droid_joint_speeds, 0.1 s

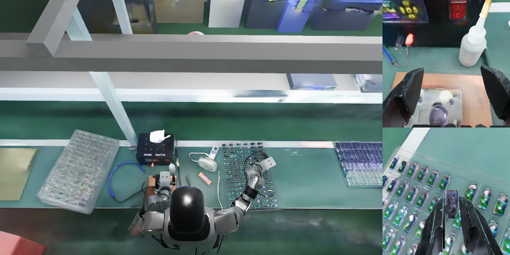R joints -29 -27 -38 9 62 53 -58, 312 -403 51, 44 -55 -71, -87 -46 -18, 14. L joints -3 32 -17 -54 -70 55 74, 248 126 65, 83 7 -56, 5 -100 -6, 67. Camera -96 2 1186, 50 -1 -87, 0 -100 1

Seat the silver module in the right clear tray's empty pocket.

[-0.43, 0.00, 0.04, 0.62, -0.34, -0.39, -0.18, 0.90, 0.15, -0.05, -0.37, 0.03, 0.69, -0.29, -0.34, 0.17]
